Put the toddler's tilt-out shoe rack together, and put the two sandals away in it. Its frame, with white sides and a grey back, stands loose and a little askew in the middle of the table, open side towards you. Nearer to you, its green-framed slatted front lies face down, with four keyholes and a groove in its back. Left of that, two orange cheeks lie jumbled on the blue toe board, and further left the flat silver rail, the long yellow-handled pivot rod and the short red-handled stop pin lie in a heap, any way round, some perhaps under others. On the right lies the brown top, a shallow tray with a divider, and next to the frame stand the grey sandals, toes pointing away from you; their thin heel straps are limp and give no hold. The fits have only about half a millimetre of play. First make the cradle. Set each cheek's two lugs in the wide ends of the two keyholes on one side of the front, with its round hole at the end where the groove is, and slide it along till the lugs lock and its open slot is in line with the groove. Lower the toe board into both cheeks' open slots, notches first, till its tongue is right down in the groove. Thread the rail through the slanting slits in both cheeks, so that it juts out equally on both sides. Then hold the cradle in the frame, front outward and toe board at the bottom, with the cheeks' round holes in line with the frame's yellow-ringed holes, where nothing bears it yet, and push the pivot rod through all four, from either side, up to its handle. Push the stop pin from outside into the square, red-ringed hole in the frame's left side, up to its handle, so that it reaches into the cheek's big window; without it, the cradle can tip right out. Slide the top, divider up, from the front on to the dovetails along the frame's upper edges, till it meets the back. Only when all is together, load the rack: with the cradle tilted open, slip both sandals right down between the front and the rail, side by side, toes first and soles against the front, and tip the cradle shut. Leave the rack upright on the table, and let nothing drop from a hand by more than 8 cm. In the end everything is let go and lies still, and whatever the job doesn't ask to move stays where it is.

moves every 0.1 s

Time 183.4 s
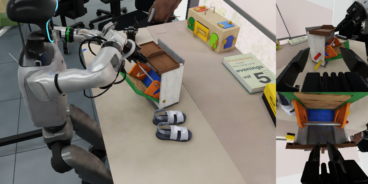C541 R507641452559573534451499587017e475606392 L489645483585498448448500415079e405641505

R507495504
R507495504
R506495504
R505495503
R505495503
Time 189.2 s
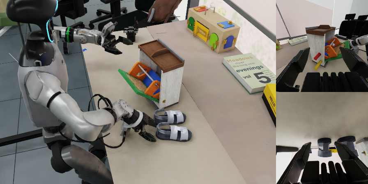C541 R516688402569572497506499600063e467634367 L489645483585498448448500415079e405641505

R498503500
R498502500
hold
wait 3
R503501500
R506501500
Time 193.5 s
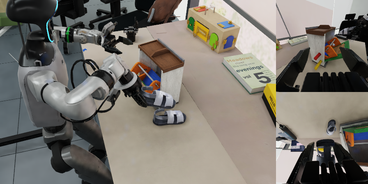C541 R504648407550587500486508599046e464610366 L489645483585498448448500415079e405641505

R469479529501490513490
R471484529502491511490
R482489518502495507490
R482491520502495507490
R480490525502494508490e503484516
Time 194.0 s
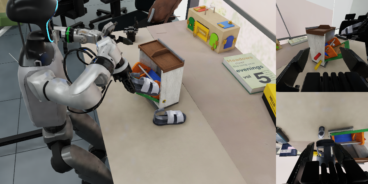C541 R494642417537593506473505596046e467605371 L489645483585498448448500415079e405641505

R474488532502492510490e503480521
R483494520501497508490
R483501521500497510490
R483499527499496510490
R480498533499494511490
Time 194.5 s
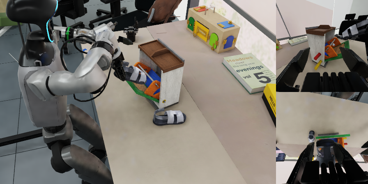C541 R484640429523597508461502592046e469600381 L489645483585498448448500415079e405641505

R487497522500497507490e499486521
R491499518500499506490e496486518
R493503517499499506490
R492506519498498507490
R495503516499499505490
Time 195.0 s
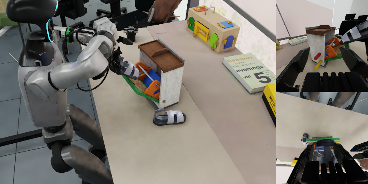C541 R480641438514599506456501590046e470596390 L489645483585498448448500415079e405641505

R496501513499499504490e497492515
R497501510500500503490e495491513
R497501509500500503490
R498502508500500504490
R498501510500500503490
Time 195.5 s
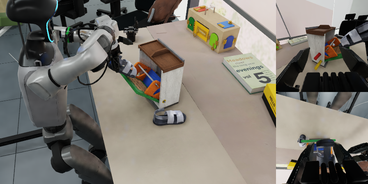C541 R478642441510599504455501589046e469594395 L489645483585498448448500415079e405641505

R498501509500500503490e496495511
R498500506e495493509
R500499503
R501500502
R501499502
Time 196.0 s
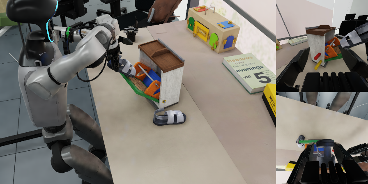C541 R477642443508600504454501589046e468593398 L489645483585498448448500415079e405641505

R500499503
R500499502
R501499502
hold
hold
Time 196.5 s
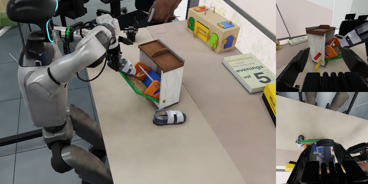C541 R478642444508600504455500589046e468593399 L489645483585498448448500415079e405641505

hold
hold
R506508503
R514516506499499501490
R520521507498499501490
R522521507498499501490
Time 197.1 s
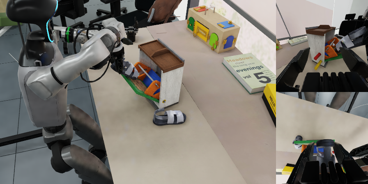C541 R481648446505600503454499589046e470598402 L489645483585498448448500415079e405641505

R521519507
R520518506499500501490
R518516505
R516514504
R513510502
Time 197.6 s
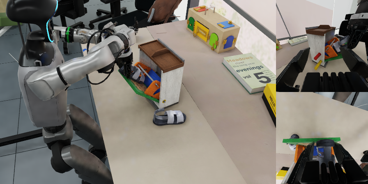C541 R488655450502600503454499589046e472605409 L489645483585498448448500415079e405641505

R511509501
R509508501
R508508501e498506511
R508507501e498505511
R507505499
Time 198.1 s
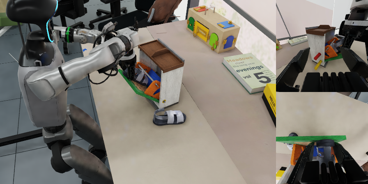C541 R491659451504600502453500589046e472608413 L489645483585498448448500415079e405641505

R506503501
R505505500
R505505500
R504503499
R502502498
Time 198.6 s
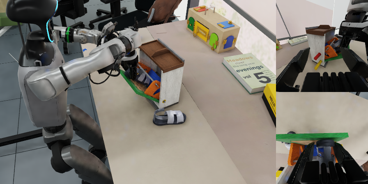C541 R492660452504600503454499589046e472611415 L489645483585498448448500415079e405641505

R501501497
R500501497
R501501497
R501501498
R501501498
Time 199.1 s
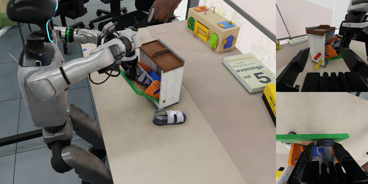C541 R492660452503600503453499588046e472611415 L489645483585498448448500415079e405641505

R501500499
hold
hold
hold
hold
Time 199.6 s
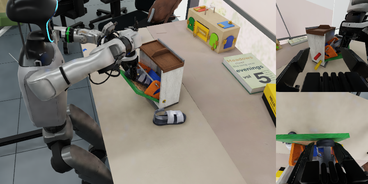C541 R493660451504600502454499589046e472611415 L489645483585498448448500415079e405641505

R500501500499500501514
R500501500499500501512
R499500501500500501510
hold
hold
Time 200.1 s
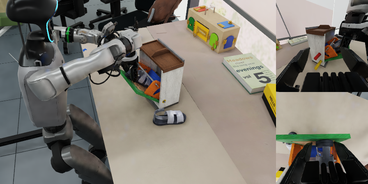C541 R493660451503600501453501588057e472611415 L489645483585498448448500415079e405641505

hold
R499480499501500499500
R497461497502500498500
R493468489508499494506
R488488481512498491506
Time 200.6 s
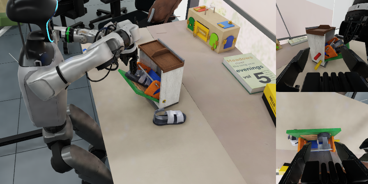C541 R492649448507599509455495589061e471603407 L489645483585498448448500415079e405641505

R488506471513497485500
R484514474514494484500
R487514475515495482500
R489513478515495481500
R495517479514497481500
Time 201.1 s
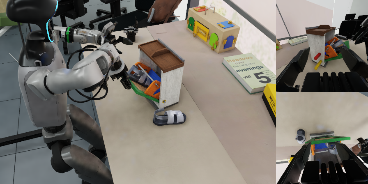C541 R488654434530591530453487587063e468599379 L489645483585498448448500415079e405641505

R500520479513499481500
R508524481511502482500
R513526484509504483500
R512520491507503486500
R516518493505504487500
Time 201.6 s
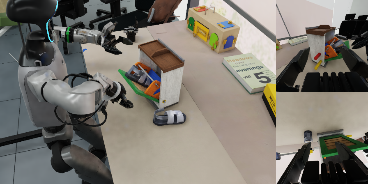C541 R492666424549579537457485589063e465609367 L489645483585498448448500415079e405641505

R520521494504505488500
R522525493504507488500
R527523493502508490500
R529522494499508491500
R528521495498508493500e509523510
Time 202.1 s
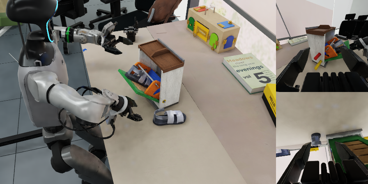C541 R502679419563572529469490594063e469619369 L489645483585498448448500415079e405641505

R518514497499506495500e505518505
R518507500498505497500
R517505503498503498500
R514510501497504500500
R512508501497503500500
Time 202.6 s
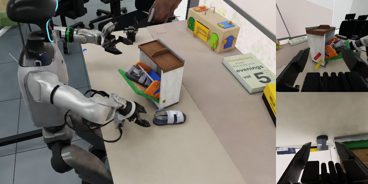C541 R510685417568571520477496597063e472625373 L489645483585498448448500415079e405641505

R509507502498502501500
R507506502498502501500
R506505503499502501500
R505505503
R505505502499501500500
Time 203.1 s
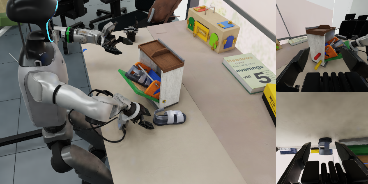C541 R513687417567573514481499598063e473626376 L489645483585498448448500415079e405641505

R504505503499501500500
R502503504
R500501503
R498500504
R498500505
R498500505
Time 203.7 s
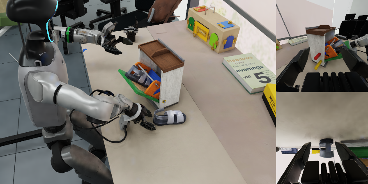C541 R515688416568573512482500598063e474627377 L489645483585498448448500415079e405641505

R498500505
R498500504
R499500503
hold
hold
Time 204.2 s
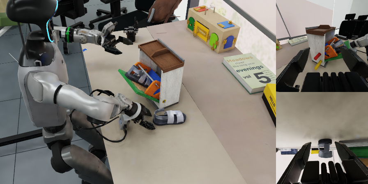C541 R514688417567573513482499598063e474627377 L489645483585498448448500415079e405641505

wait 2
R502500502
R505501503
R505501502500501500500
R507501500
R507502501
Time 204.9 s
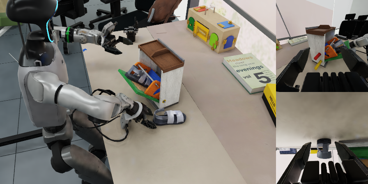C541 R516689419568572513481500598063e474627379 L489645483585498448448500415079e405641505

R506502500
R506501500
R507502500500502501500
R509502501
R509502500
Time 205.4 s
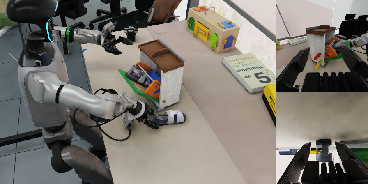C541 R518690420567573512482500598063e475628380 L489645483585498448448500415079e405641505

R510501499
R509501499
R506502499
R504503499
R502504499
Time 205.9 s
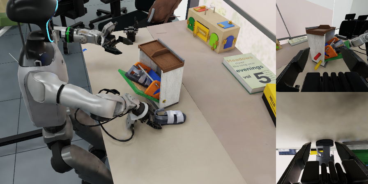C541 R521691420568573512482500598063e475629382 L489645483585498448448500415079e405641505

R502504499
R501504498
R500500500500500500500
R500500500
hold
hold
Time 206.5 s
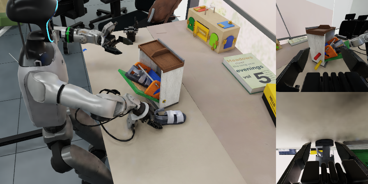C541 R522691420568572513482500598063e476629382 L489645483585498448448500415079e405641505

R500500499500500500460
R500501499500500500460
R500500499500500500460
R500500499500500500460
R500500499500500500460
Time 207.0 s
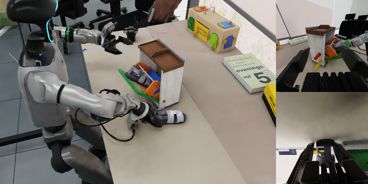C541 R522691420568572513482499598047e475629382 L489645483585498448448500415079e405641505

R500500499500501500460
R497490493
R495480487501500501490
R482470481505500503490
R471466479509499506490
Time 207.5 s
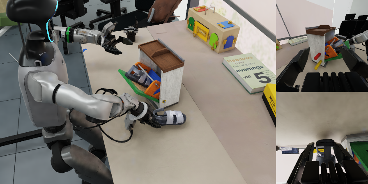C541 R519684413567573513484497599047e472623374 L489645483585498448448500415079e405641505

R461465480511498508490
R459464484512496509490
R460463491510494509490
R461462496507492509490
R463459508503487509490
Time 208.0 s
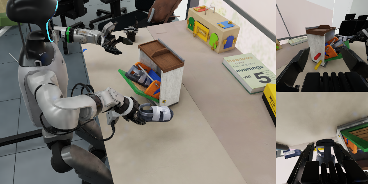C541 R505667404560577524483483597047e456612358 L489645483585498448448500415079e405641505

R466457514500485509490
R469460521497484509490
R472464522494485510490
R478471524492488512490
R481475525491490513490
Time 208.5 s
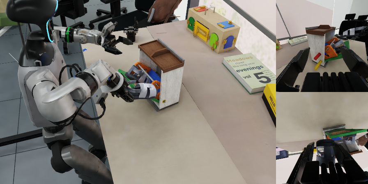C541 R492648414541586531462486591047e454604360 L489645483585498448448500415079e405641505

R484482525489493514490e528488528
R487486525489496514490e528489533
R492491517494498510490
R495491515495500509490
R495494514493500509490
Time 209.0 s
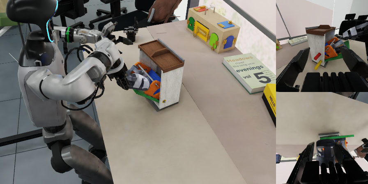C541 R488644422524595519456493590047e464600371 L489645483585498448448500415079e405641505

R494495518492499510490
R497496509496501507490
R498496508497501506490
R498497508497501505490
R497497510496500505490
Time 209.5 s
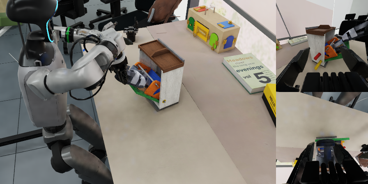C541 R486643427514598510455497589047e468597381 L489645483585498448448500415079e405641505

R497496509497500505490
R497496509497500505490
R497496509497500505490
R498496507498501503490e497491514
R499496504e496492508
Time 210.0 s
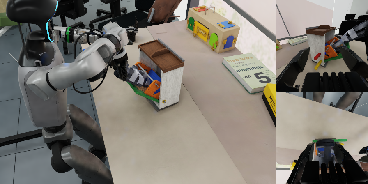C541 R485642430510599504454501589047e469596387 L489645483585498448448500415079e405641505

R500498502
hold
R500499502
R499499502
hold
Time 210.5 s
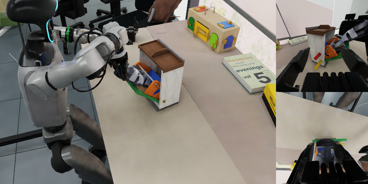C541 R485642430509600504455500589047e468595388 L489645483585498448448500415079e405641505

hold
hold
hold
R507508504500499501490 L500500500500500500460
R514515507499498502490 L500500500500500501460
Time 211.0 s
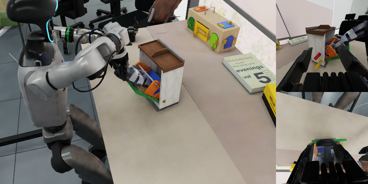C541 R485643431507600505455499589047e468595388 L489645483585498448448500415065e405641505

R519519508 L500500500500500500460
R521518507499499500490 L500500500500500500460
R520517507 L500500500500500500466
R519516507499500500490 L500500500500500500484
R518514506
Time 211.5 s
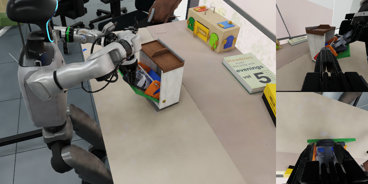C541 R492652435503600503454499589047e474603396 L489646483585499448448500415000e405641505

R516512505499500500490
R513508503
R511506502
R509505501
R508505501
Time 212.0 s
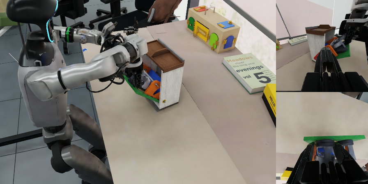C541 R497657438502600503454498589047e475608402 L489646483585499448448500415000e405641505

R508505501
R506504500
R506504500
R506504500
R506503500
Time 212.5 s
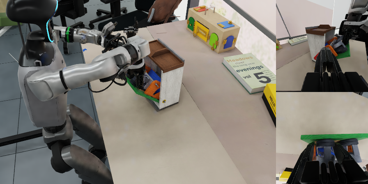C541 R498659439502600503453498588047e475611405 L489646483585499448448500415000e405641505

R505501499
R503500498
R502500497
R502500497
R502500497
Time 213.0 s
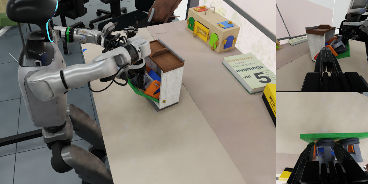C541 R499660439502600503453498588047e475612406 L489646483585499448448500415000e405641505

R502500497
R501500498
hold
hold
hold
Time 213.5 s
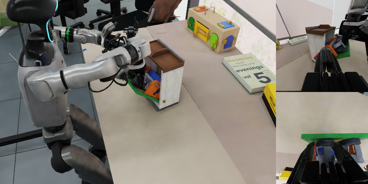C541 R499660439503600502453499588047e475612406 L489646483585499448448500415000e405641505

hold
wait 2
R500500500500500499514
R500500500500500499512
R500499501500500500510
hold
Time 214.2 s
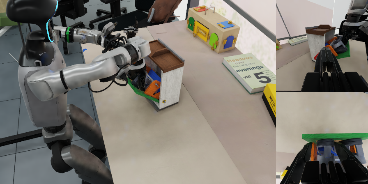C541 R500660438504600502454500589057e475611406 L489646483585499448448500415000e405641505

hold
hold
R498486499 L495511491502497505500
R497471497501499499500 L491521482504493509500
R498466497 L489524477505493511500
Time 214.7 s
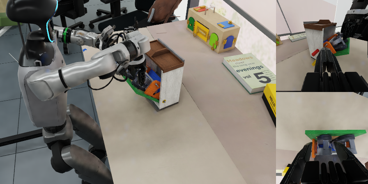C541 R499653438505600502453500588058e474608404 L487650479588505453453498412000e402640504

R498476487503501496500 L488523475505493508500
R498485480505501493500 L486527474504492507500
R500492477503501491500 L487524477503493505500
R499495478504500489500 L484522475502492499500
R500493475506500487500 L481523474502491494500
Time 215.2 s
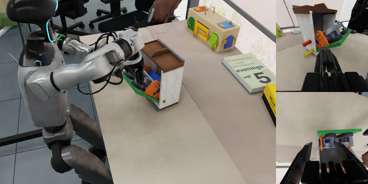C541 R499646428516598510456498590058e471600389 L482660470593512466466499406000e398644501

R501493478504500488500 L483518476501493493500
R499494482504498489500 L495507472500497492500
R500493483504499489500 L504500470497499493500
R502493480504500489500 L506499469496499495500
R500495489503499492500 L503504476497500498500
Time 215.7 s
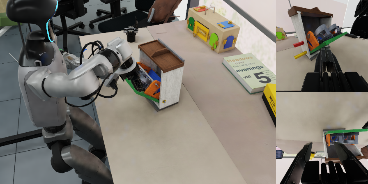C541 R499643418531594517457498590058e465600374 L482661460596499473473500404000e397656493

R502495489503499493500 L499505484
R502496490503500493500 L497504491
R502497489502500493500 L497503495
R501498492501500495500 L497502495
R501499493501500496500 L497502495
